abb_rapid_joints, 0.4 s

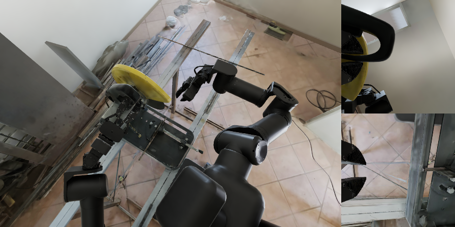R joints 44 -55 -41 -117 11 -3 69, 330 -440 97, 33 26 -91, 94 0 35, 21. L joints -48 22 -44 -115 35 17 -36, 386 -184 444, -4 -99 9, -92 0 -40, 14. Camera 134 -17 1025, 19 -31 -93, -85 -53 0
T_ROB_R: MoveAbsJ [43.9,-55.0,-41.3,-117.5,10.8,-3.1,69.1], vmax, fine, tool0;
T_ROB_R: g_MoveTo 21.2;
T_ROB_L: MoveAbsJ [-48.4,21.8,-43.7,-114.8,34.9,17.3,-36.2], vmax, fine, tool0;
T_ROB_L: g_MoveTo 13.6;

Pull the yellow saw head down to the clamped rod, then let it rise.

T_ROB_R: g_MoveTo 21.8;
T_ROB_L: MoveAbsJ [-53.5,17.6,-41.1,-104.6,40.5,21.2,-39.6], vmax, fine, tool0;
T_ROB_L: g_MoveTo 0.0;
